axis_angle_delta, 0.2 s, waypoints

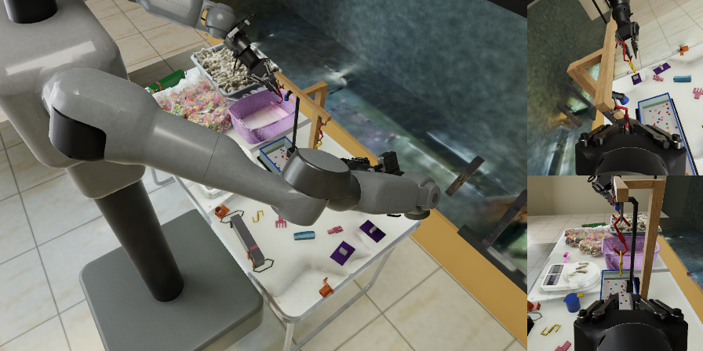R 559 -215 236, 2 87 -49, 100 -2 0, 19. L 556 61 307, 29 -76 -59, -90 1 -44, 7. Camera -15 -706 1059, 35 53 -77, 83 -55 0

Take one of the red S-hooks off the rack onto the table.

right position: 0.0 0.0 0.0; rotation: -0.88 0.10 0.47 0.1; gripper: 1.8
left position: -0.4 0.0 0.9; rotation: -0.78 -0.44 -0.45 0.1; gripper: 0.0
